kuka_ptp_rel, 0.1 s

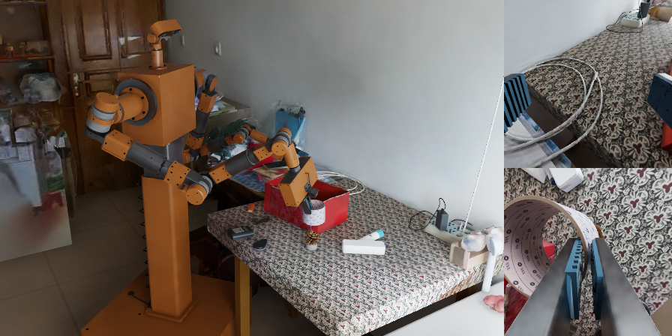R joints 153 -98 -83 -59 5 107 19, 636 -156 163, 24 26 -94, -19 -93 -31, 6. L joints -70 -87 106 -138 21 51 -17, 470 396 141, 93 1 -37, 1 -100 -2, 88. Camera 995 -1672 873, -33 88 -34, 94 35 0

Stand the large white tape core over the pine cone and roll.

R: PTP_REL {A1 -0.51, A2 0.02, A3 -0.04, A4 0.06, A5 -0.06, A6 -0.47, A7 -0.17}
R: GRIP(0.0)
